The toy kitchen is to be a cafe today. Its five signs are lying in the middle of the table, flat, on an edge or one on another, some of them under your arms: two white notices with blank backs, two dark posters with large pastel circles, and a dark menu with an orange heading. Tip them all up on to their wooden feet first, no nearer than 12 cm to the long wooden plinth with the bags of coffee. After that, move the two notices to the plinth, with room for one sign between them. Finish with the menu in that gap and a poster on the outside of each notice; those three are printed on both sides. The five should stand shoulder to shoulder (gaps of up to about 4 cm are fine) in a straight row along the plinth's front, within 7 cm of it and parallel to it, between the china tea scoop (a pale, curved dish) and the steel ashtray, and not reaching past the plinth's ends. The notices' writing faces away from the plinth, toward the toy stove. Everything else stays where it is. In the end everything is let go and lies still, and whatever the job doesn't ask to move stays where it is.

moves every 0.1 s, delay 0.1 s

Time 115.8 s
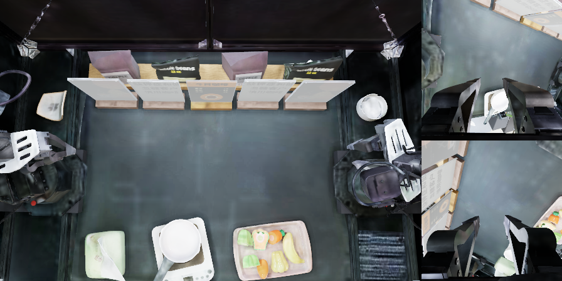C582 R576649263460590516535531411031 L426648265540591513412542477032

hold
hold
hold
hold
hold
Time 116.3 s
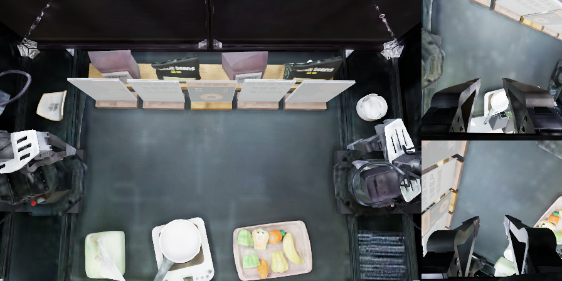C582 R576649263460590516535531411031 L426648265540591513412542477032

done
